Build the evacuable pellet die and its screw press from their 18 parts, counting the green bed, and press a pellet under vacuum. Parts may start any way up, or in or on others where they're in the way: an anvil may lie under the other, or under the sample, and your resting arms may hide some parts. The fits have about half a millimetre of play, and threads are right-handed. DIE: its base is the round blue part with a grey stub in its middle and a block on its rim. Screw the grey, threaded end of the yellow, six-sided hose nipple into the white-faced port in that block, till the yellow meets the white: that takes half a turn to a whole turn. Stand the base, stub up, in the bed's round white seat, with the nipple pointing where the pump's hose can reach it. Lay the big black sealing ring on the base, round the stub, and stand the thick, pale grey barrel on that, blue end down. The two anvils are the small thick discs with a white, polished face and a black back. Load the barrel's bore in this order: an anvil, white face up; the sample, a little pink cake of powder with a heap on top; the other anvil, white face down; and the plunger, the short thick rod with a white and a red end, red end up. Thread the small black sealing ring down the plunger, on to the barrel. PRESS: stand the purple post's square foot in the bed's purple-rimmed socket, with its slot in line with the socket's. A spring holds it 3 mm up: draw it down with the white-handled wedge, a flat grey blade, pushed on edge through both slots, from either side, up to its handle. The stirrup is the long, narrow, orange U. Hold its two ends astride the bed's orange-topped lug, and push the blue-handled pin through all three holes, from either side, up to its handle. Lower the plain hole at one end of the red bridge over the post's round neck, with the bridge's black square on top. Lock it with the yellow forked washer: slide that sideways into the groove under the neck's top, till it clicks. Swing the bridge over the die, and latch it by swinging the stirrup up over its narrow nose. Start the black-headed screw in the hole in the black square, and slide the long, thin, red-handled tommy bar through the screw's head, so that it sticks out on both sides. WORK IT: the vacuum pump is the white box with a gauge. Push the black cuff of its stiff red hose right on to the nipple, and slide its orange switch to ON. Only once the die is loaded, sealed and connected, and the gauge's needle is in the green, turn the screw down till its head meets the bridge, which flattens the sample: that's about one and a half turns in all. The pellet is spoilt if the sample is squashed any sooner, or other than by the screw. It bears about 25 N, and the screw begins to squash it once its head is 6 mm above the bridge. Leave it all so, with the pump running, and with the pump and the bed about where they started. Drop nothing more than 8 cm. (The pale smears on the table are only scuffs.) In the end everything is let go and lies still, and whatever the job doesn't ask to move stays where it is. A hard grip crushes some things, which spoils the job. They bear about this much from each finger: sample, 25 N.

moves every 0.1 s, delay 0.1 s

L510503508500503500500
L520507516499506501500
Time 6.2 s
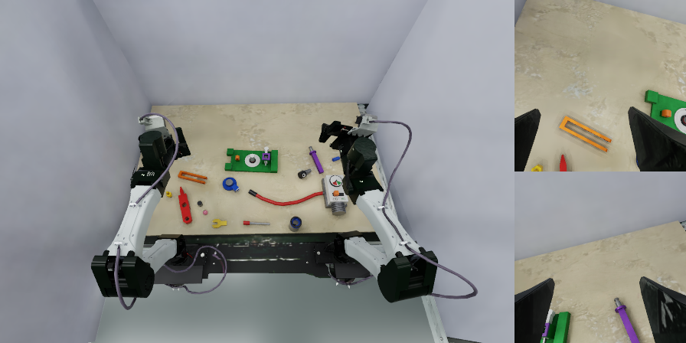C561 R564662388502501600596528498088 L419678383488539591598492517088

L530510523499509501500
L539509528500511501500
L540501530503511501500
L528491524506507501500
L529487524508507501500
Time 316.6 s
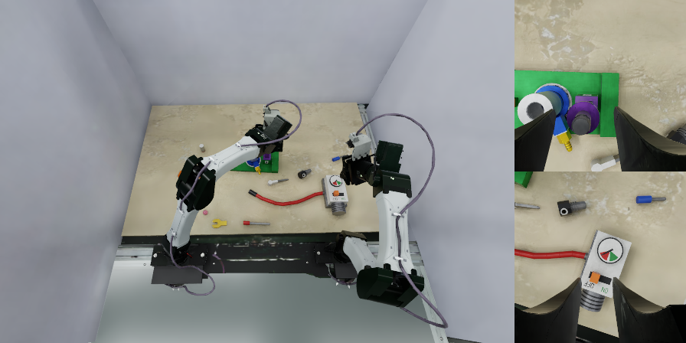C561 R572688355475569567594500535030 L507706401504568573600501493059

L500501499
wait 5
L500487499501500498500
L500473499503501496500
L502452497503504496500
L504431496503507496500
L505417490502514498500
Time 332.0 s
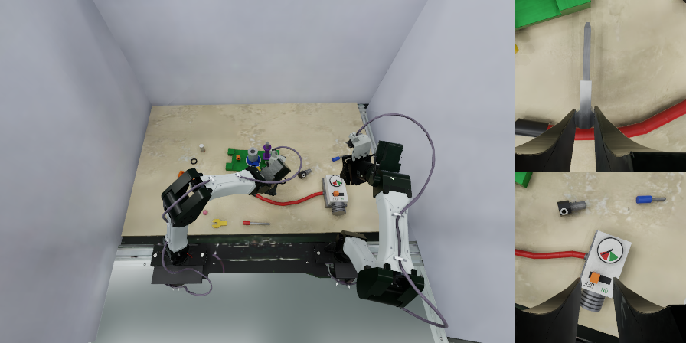C561 R572688355475569567594500535030 L509729361520582553595499467018

L480506514512475503490
L482506520512479503490
L483508523510484503490
L485509524509488504490
L487511523507491504490
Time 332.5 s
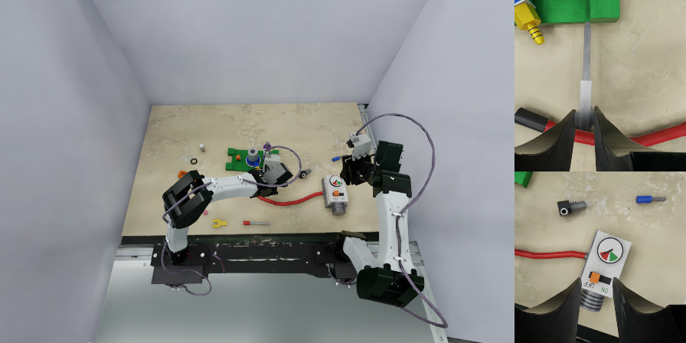C561 R572688355475569567594500535030 L507728363511578562599497485018

L488511523507493504490
L489510524507493504490
L490509522507494504490
L490509520506495505490
L490509519506495505490
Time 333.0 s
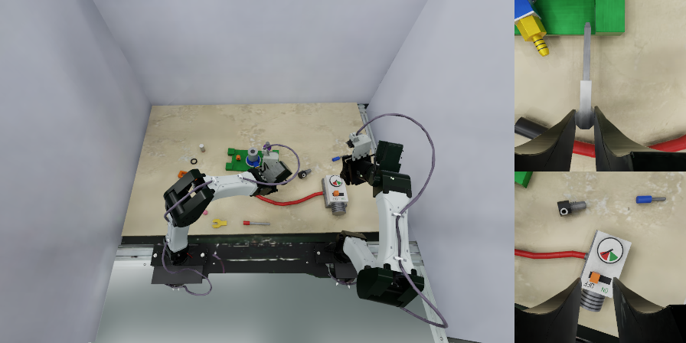C561 R572688355475569567594500535030 L507729366511577563599496488019

L490508520506495505490
L491508519506495505490
L491508518506496505490
L491508516506496505490
L490508515506496506490
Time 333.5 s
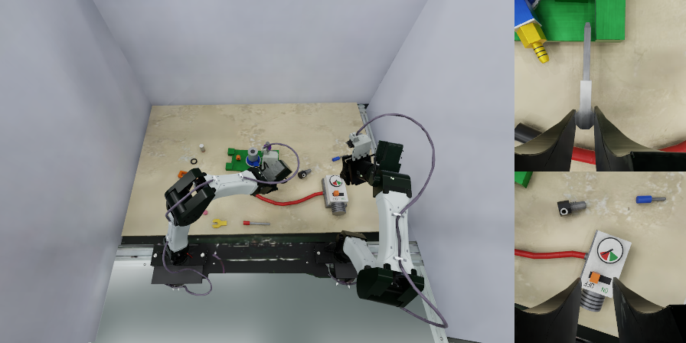C561 R572688355475569567594500535030 L507729367511576564599495489019

L489508514505496506490
L488508514505496506490
L488508514505496506490
L488508514505496506490
L489508513505496506490
L489508513505496506490
L489508512505497506490
L491506510504497505490
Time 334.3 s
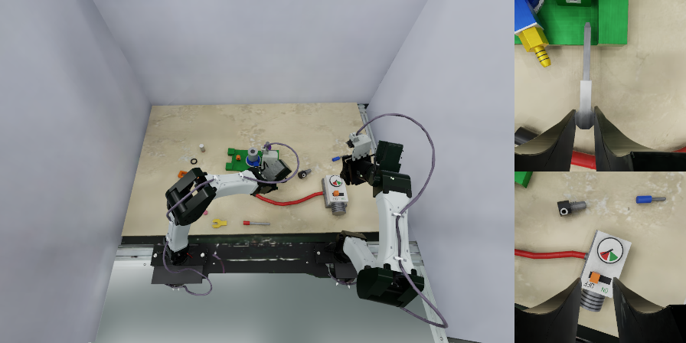C561 R572688355475569567594500535030 L507730368510576564599496490019

L491505510504497505490
L491505509504497505490
L491505509504497505490
L491505509504497505490
L491505509504497505490
L491505509504497505490
L492505508504498505490
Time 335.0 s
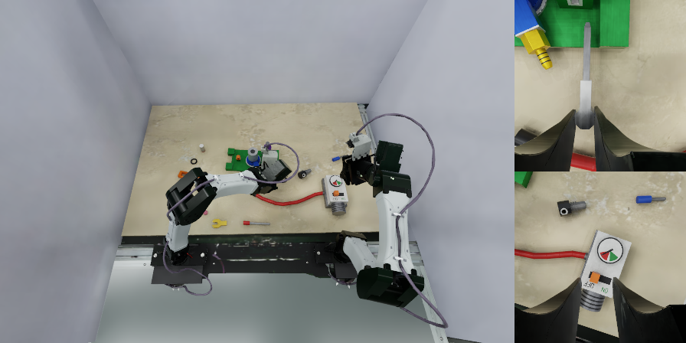C561 R572688355475569567594500535030 L506730369508575566600497491019

L494503506503499503490
L497500504
L498500502
L498500501
L498501500
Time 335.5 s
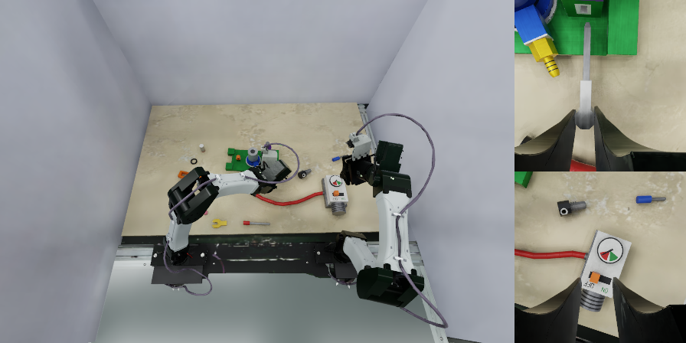C561 R572688355475569567594500535030 L505731371506574568600500492019

L498501499
L498501499
L498501499
L497501499
L498501499
L498501499
L498501499
L498501499
L498501499
L498501499
L498501499
L498501499
L498501499
L498501499
L498501499
L498501499
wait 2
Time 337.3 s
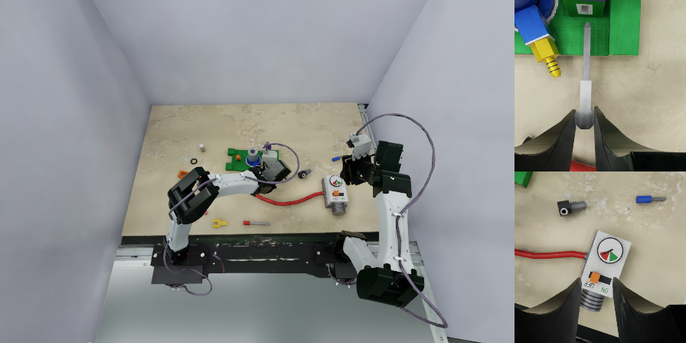C561 R572688355475569567594500535030 L505731371505574568600500492019

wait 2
L500499502
L500500505500499500490
L500500506
L500500507501499499490
L502500506
L503500505
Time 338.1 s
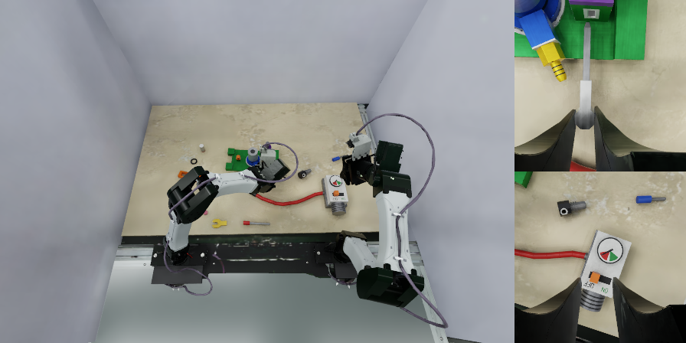C561 R572688355475569567594500535030 L504731373505573568600500493019

L503501503
L503501502
L503501502
L503501501
L503501501
L503501501
L502502501
L503502501
L502501501
L502502501
L502502501
L502501501
L502502501
L502502501
L502502501
L502502501
L502502501
L502501501
L502501501
L502499501
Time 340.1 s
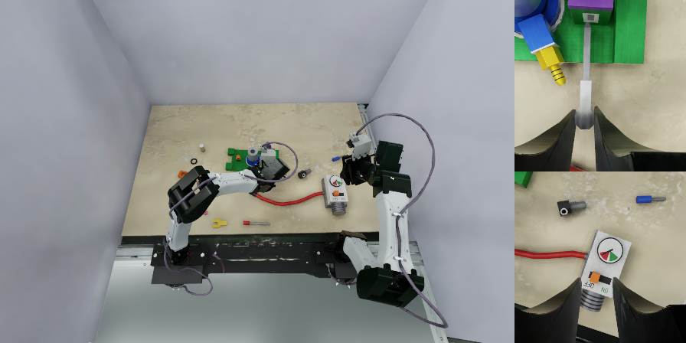C561 R572688355475569567594500535030 L504732373505573568600500493019

L503498501
L503498501
L503498501
L503498502
L503498502
L503497502
L503497502
L503496502
L503496502
L503496502
L503496502
L503496502
L503496502
L502497501
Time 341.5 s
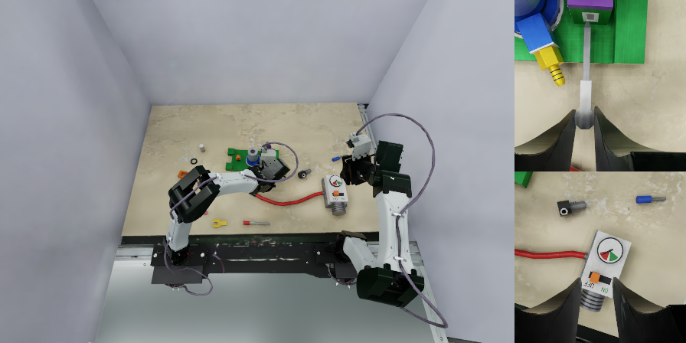C561 R572688355475569567594500535030 L504732373505573568600500493019

hold
hold
hold
L500500500
L501499501
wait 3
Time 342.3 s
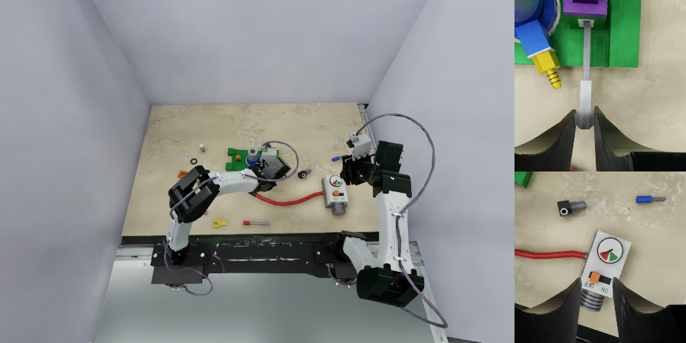C561 R572688355475569567594500535030 L505731374506572569600499493019

L499502499
L499502499
L499502499
L499502499
L499501499
L499501499
L499501499
L499501499
L499501499
L499501499
L499501499
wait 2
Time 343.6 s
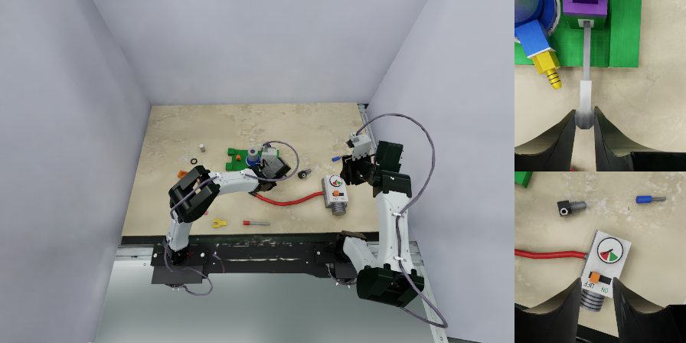C561 R572688355475569567594500535030 L505731374505573568600500493019

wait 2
L500500502501500499490
L500501504
L500501506
L501501507
L502501506
L502500506
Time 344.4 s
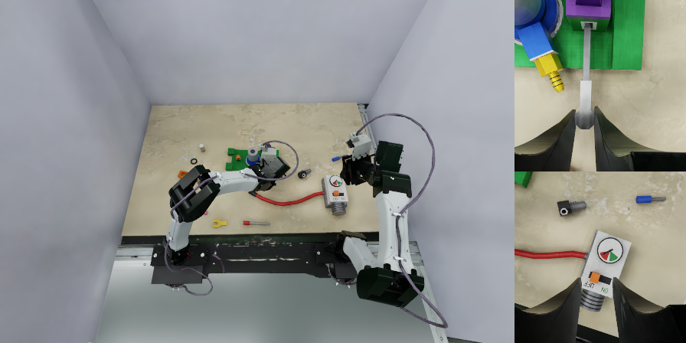C561 R572688355475569567594500535030 L504732375505573568600501493019

L502499505
L502499505
L502499504
L502499504
L502499504
L502499504
L502499504
L501499503
L501499503
L501499503
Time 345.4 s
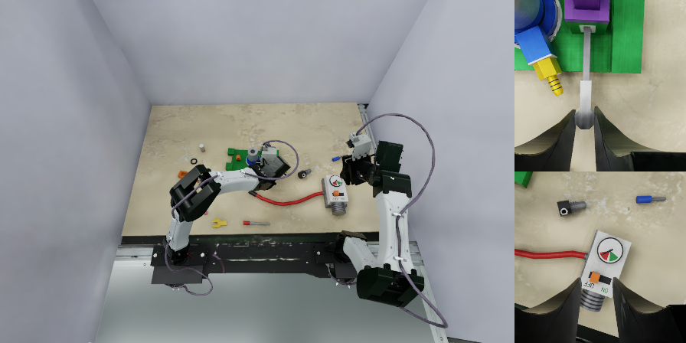C561 R572688355475569567594500535030 L505732376505573569600500493019

L501499502
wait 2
L501500506
L502500511501499499490
L502500511
L502500511
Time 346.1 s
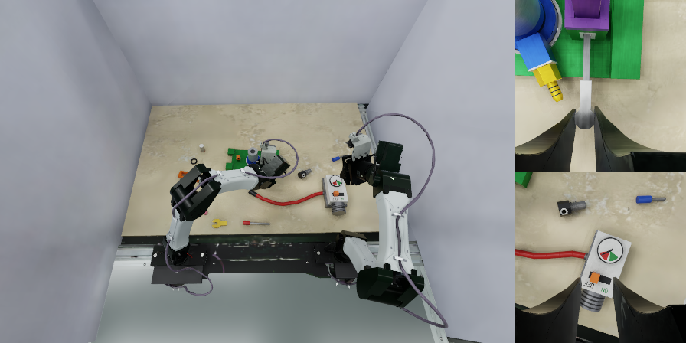C561 R572688355475569567594500535030 L505732378505572569600499494019

L501499509
L501499507
L501499507
L501500507
L501500507
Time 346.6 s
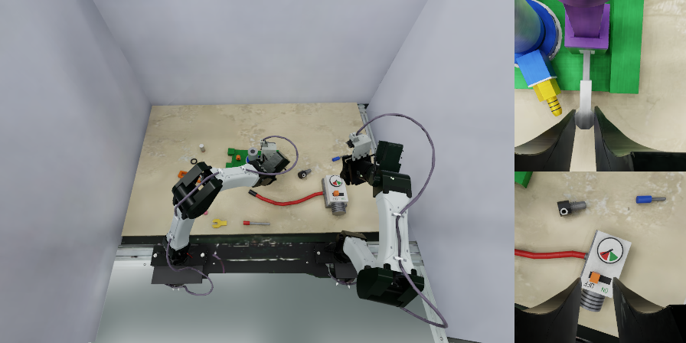C561 R572688355475569567594500535030 L505732381505572569600499494019

L501500507
L500500505
L500500504
L500500503
L500500503
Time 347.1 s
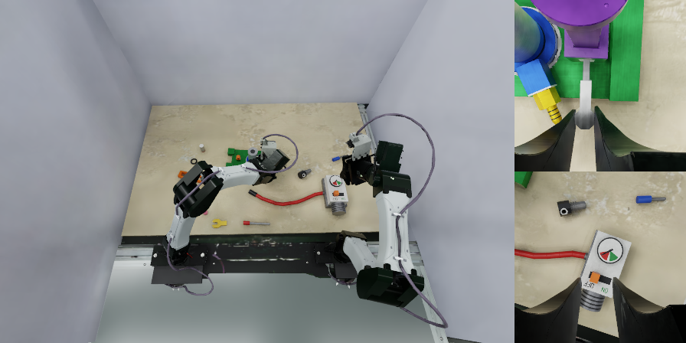C561 R572688355475569567594500535030 L505732383505572569600500493019

L500500502
L500500502
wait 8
L501499504
L501499508
L501499511
L501499511
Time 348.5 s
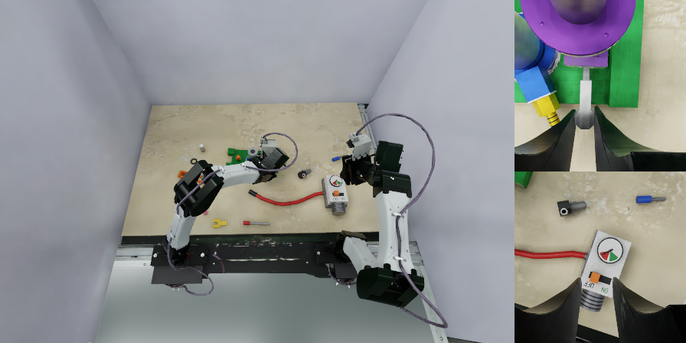C561 R572688355475569567594500535030 L506732385505572569600499494019

L500499507
L500498506
L500498505
L500498506
L500498507
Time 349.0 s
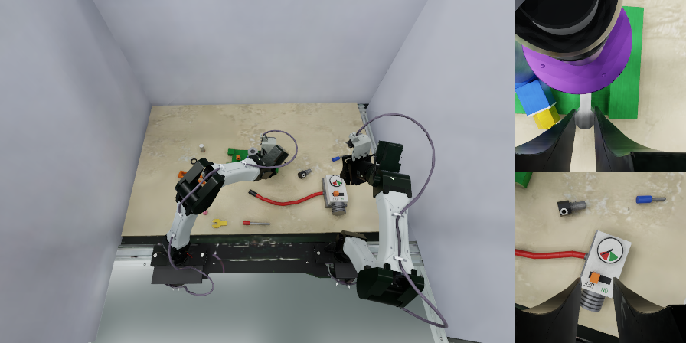C561 R572688355475569567594500535030 L506732387505572569600499493019

L500498508
L501498508
L501499508
L501499508
L501498509
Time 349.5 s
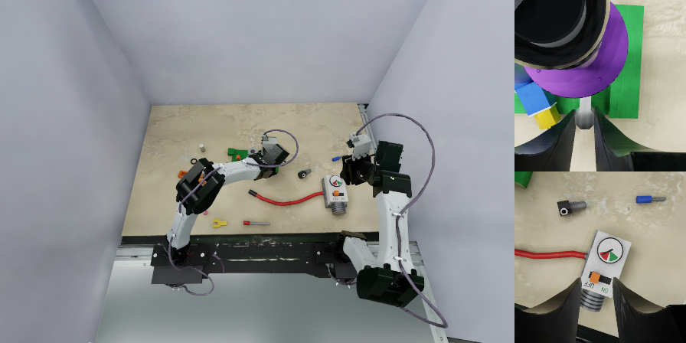C561 R572688355475569567594500535030 L506732387505573568600500493019

L501499508
L501499509
L501499509
L501499508
L501499508
L501499508
L501499508
L501499508
L501499508
L501499508
L501499505501499499490
L500499502500500500490
L500499502
L500499502
L500499502
L500499502501500500517
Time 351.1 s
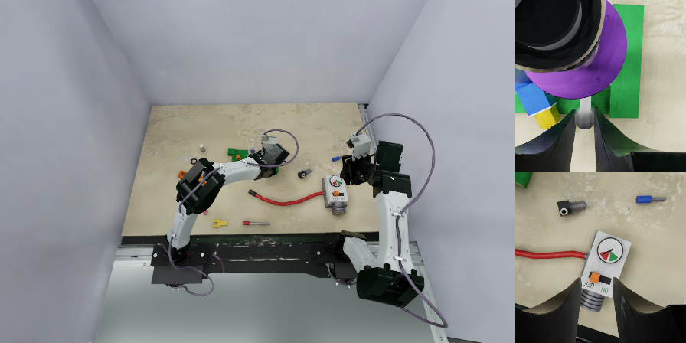C561 R572688355475569567594500535030 L506732387504573568600501493019

L500499502501500500517
L500499502501499500515
L502499495
L504500490
L504501488
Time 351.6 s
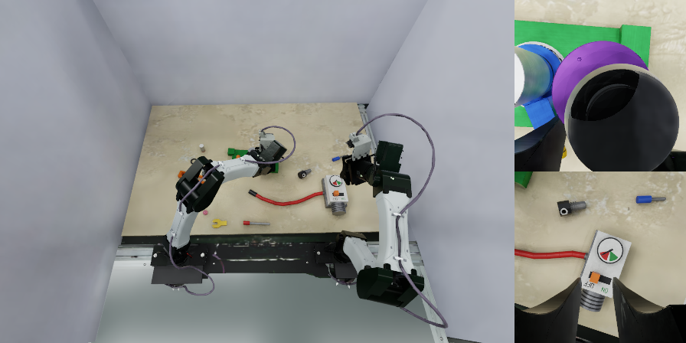C561 R572688355475569567594500535030 L504731391504572569600499495034

L504501488499502502500
L503501488
L503501489
L500502491
L499502492
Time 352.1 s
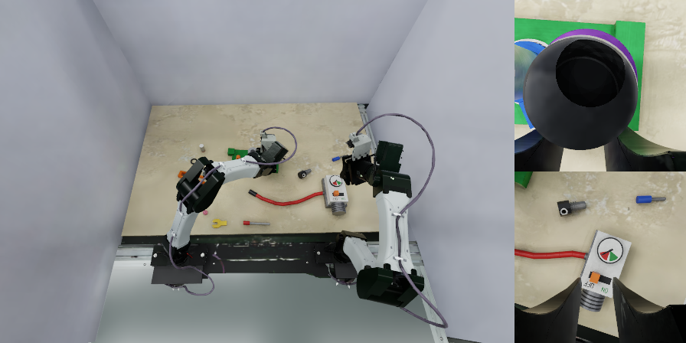C561 R572688355475569567594500535030 L505731390504572569600499494034

L499502492
L499502492
L499502492
L499501492
L499502492
L498502493
L497502494
L496502495
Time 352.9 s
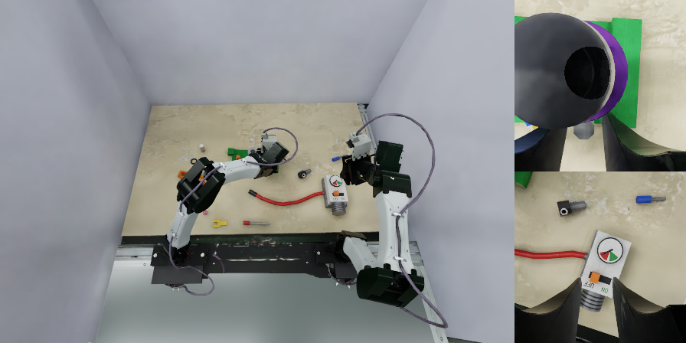C561 R572688355475569567594500535030 L506731390505572569600500494034

L496502495
L497502495
L497501496
L497501496
L497501496
L497501496
L497501496
L497501496
L497501496
L497501496
L497501496
L498501496
L498501496
L498500497
L499499498
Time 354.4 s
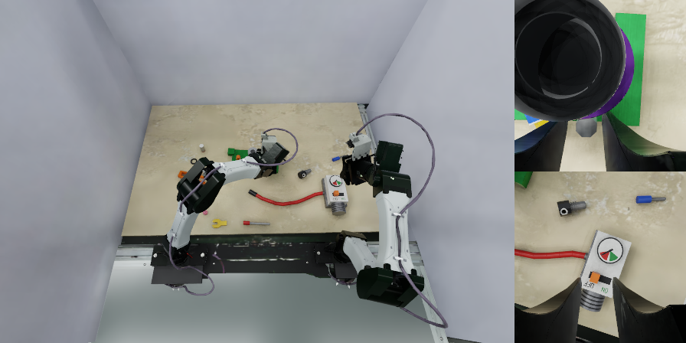C561 R572688355475569567594500535030 L505732389504573569600501493034

L499499499
L499498499
L499498499
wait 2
L499498499
L499498499
L500497500
L500497500
L500497501
L500497501
R491497510500495500500 L500484501502500498500
R482493520500491500500 L500472501503500497500
R473489529500487500500 L493463497504500496500
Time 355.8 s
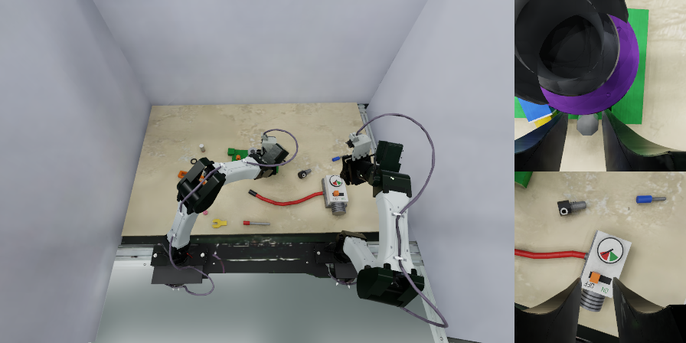C561 R571688356473570566593501537030 L505732388503573568600502493034

R467483535502485499500 L486456493505499496500
R467481536504486499500 L481456490505498496500
R476481527505491499500 L485467493504498498500
R475480526506492500500 L480474491503497499500
R472482525505492500500 L473480487502496500500
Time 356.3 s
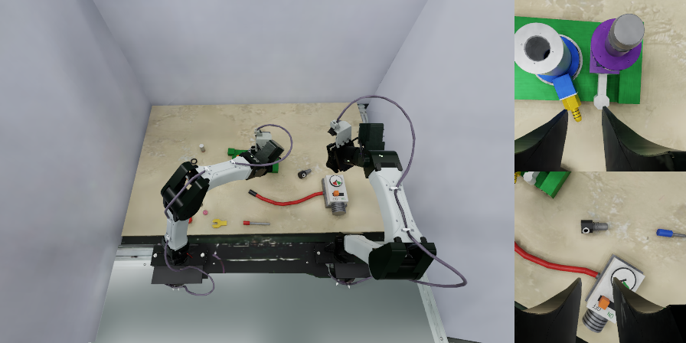C561 R559685366461571558584502554030 L500718385505569572600498495034

R464481528504490500500 L465480482501495501500
R471484524503492500500 L473478487502495499500
R470485522503493500514 L474474490503495498500
R468486520503492500514 L471476489503494499500
R460485521504490500510 L464479484502494500500
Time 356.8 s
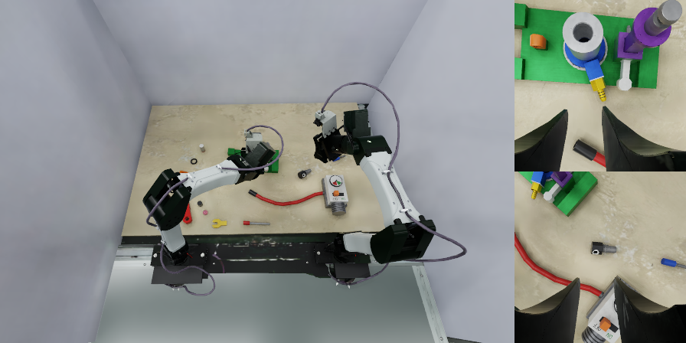C561 R547681374454571553576501565043 L489712378502568573600500498034

R467487517503492500500 L470481488502494500500
R467490516503493501500 L470480489502494499500
R465489515503493501500 L469480488502494500500
R456488516503491501500 L462482484501493501500
R463490514503493501500 L468484487501494501500
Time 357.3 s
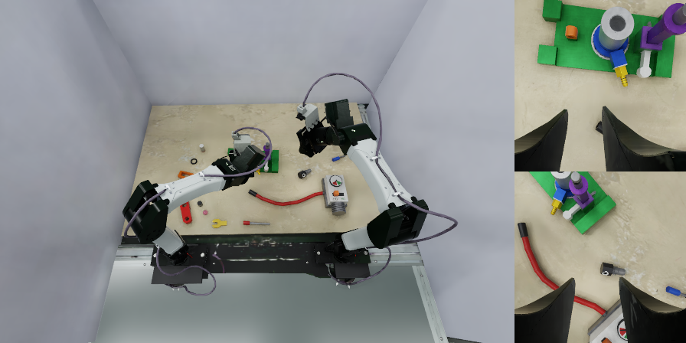C561 R533679379447571547567501575043 L479704371499566575600500502034

R463492512503493501500 L468482488501493500500
R463493510503494501500 L467484487501493501500
R455491510504492501500 L461484483501493501500
R462492509503494501500 L467486487501494501500
R462494507503494501500 L467485487501494501500
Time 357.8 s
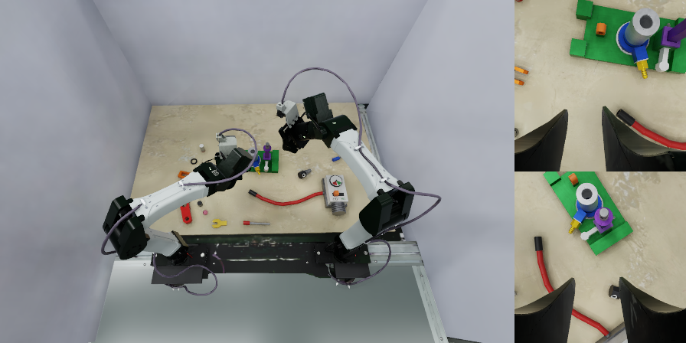C561 R517679381441570540557501582043 L468696365495564577600499507034

R462494506503494501500 L467485487500493502500
R454494504503492501500 L462485483500493503500
R461494504503494501500 L467488486500494502500
R461496502503494501500 L466487485500494502500
R461497500502494501500 L465487484499493502500
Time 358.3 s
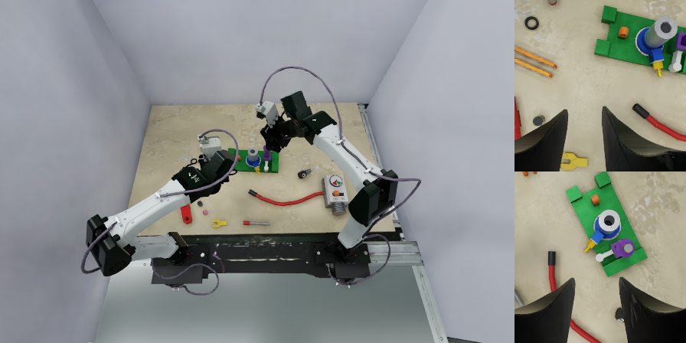C561 R504680382438571534548500588043 L457688360492562578599498512034

R454496499503493502500 L462486482499493503500
R461496499503494502500 L469489485499494503500
R462499496502494502500 L468486485500494502500
R462498495502495502500 L468485485500494502500
R454497494503493502500 L464480483501493502500
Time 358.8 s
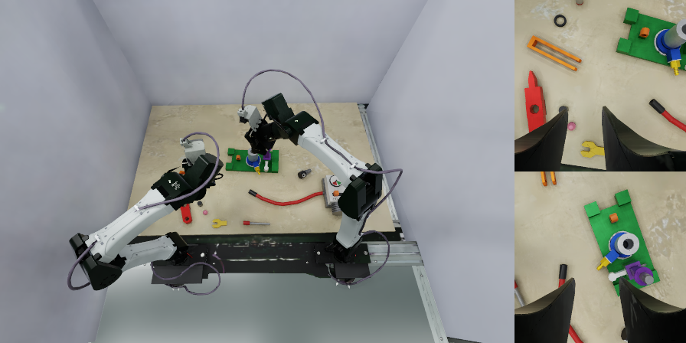C561 R490682380435570528539500592043 L446684353487561578599500517034

R461497494503494502500 L470481487501494501500
R461500491502494502500 L470479487501494501500
R462501490502495502500 L469477487501494501500
R456500489503494502500 L466475484501494502500
R462499490503495502500 L472478486501496502500
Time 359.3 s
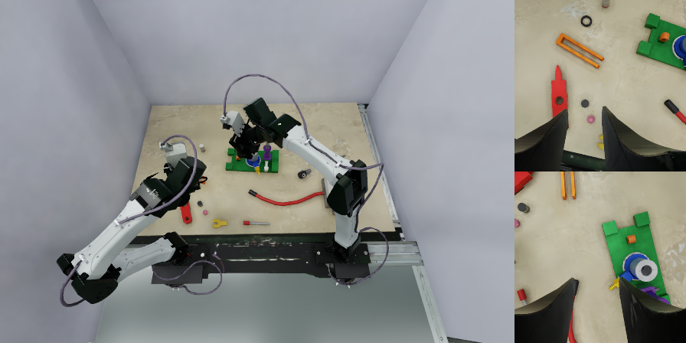C561 R475684375432570521530500595043 L434677347481560578597499524034

R463502487502495502500 L472478485501497503500
R465504485502495502500 L470479485500497503500
R460504484502494503500 L466477483500496503500
R465502486503495503500 L473479486500497502500
R464505485502495503500 L478481485499500502500
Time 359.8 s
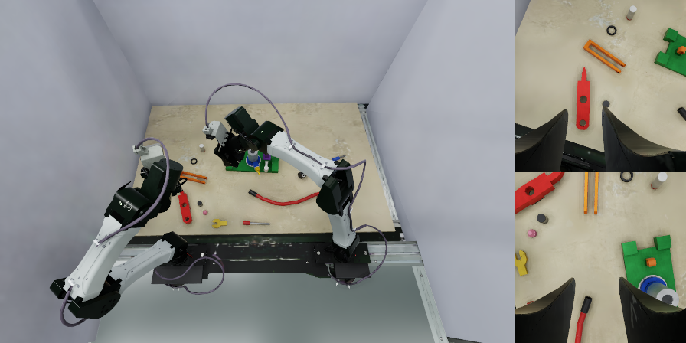C561 R462689368430570514520500598043 L420669340472556578594499534034

R464507484502495503500 L480482485498501501500
R460509483503495503500 L477481484498501501500
R466508486503496503500 L483483488
R467511485503496503500 L490483491499506500500
R467512486502496503500 L496484496499509500500
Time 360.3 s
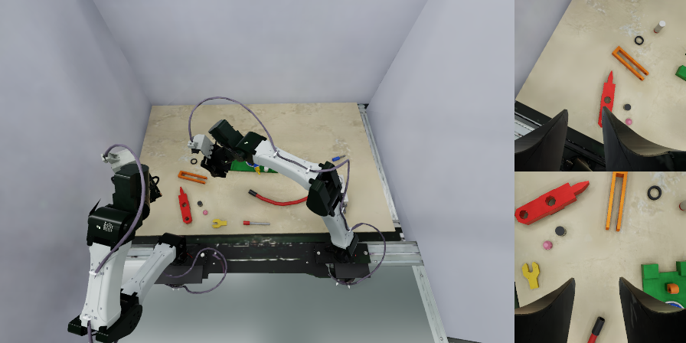C561 R452695360430571509512500599043 L409664332464555575590501543034

R464516485502496504500 L494482497500509500500
R469515487502496503500 L498482501503510500500
R470518484502496503500 L504480505505513500500
R472520484502496503500 L508479510505518500500
R470524482503496504500 L504477509506515501500
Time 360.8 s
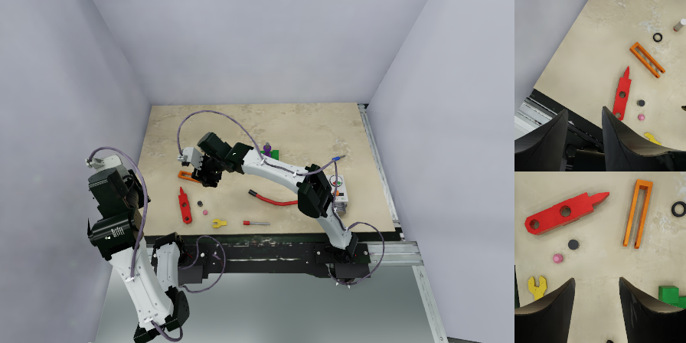C561 R442702355428570505506500600043 L403662327460558571588502548034

R477523485502497502500 L503480510505513501500
R479531481501497501500 L506484513504517501500
R481531481501497501500 L507486513504517500500
R484528485 L502485510504512500500
R486528486501498501500 L502485510505512500500
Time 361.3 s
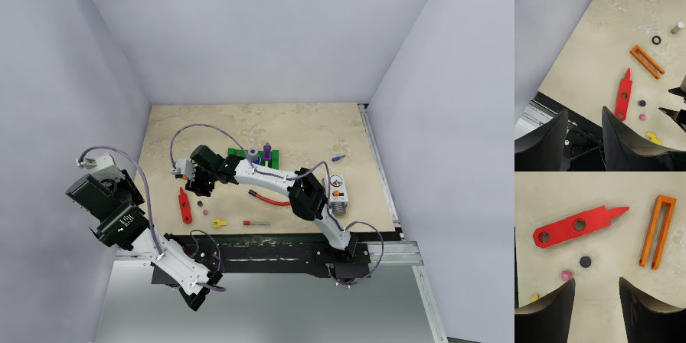C561 R435712348427569501500499600043 L399659325457557570586502551034

R488526489 L505486512505514500500
R491521493 L504486510505512501500
R493521495 L503487510505511501500
R494519496500500500500 L504487511505511501500
R495517496 L503487510505509501500
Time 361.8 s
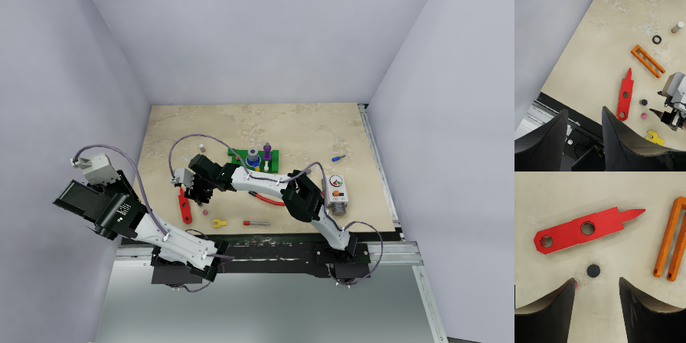C561 R433718346427568500499498600043 L399658325461557572589502546034

R496517496 L501487510505508500500
R497516496 L500487509505507500500
R497514496 L499487509506506500500
R498514495 L500488510506507500500
R498515495 L502489510506507501500
